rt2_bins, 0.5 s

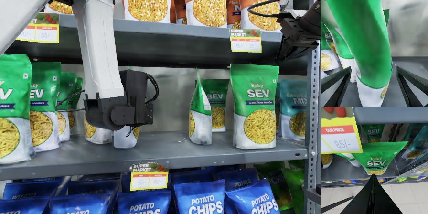R 204 -323 274, 84 -4 -55, -4 -100 1, 0. L 380 93 122, 99 14 -3, 14 -99 -7, 97. Camera -150 64 156, 99 -16 -3, -16 -99 0

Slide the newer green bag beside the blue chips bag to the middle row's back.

0 128 128 128 128 128 128 255 135 131 109 128 129 128 0
